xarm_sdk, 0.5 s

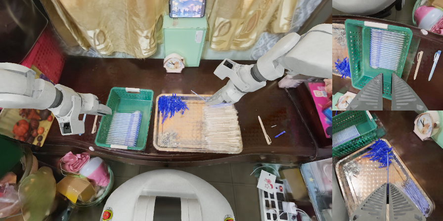R 599 -156 123, 12 38 -92, 87 -49 -9, 2. L 522 270 135, 31 -19 -93, -8 97 -22, 22. Camera 241 -4 722, 46 5 -89, 6 -100 -2
right.set_servo_cartesian([599.1, -156.1, 123.3, -174.3, -22.8, 58.5])
right.set_gripper_position(13)
left.set_servo_cartesian([522.4, 270.5, 135.5, -166.4, 16.4, -171.1])
left.set_gripper_position(153)

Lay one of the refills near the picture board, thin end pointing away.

right.set_servo_cartesian([536.5, -63.7, 152.5, -150.9, -31.5, 25.4])
right.set_gripper_position(0)
left.set_servo_cartesian([522.4, 136.3, 160.3, -146.7, 25.4, -160.3])
left.set_gripper_position(164)
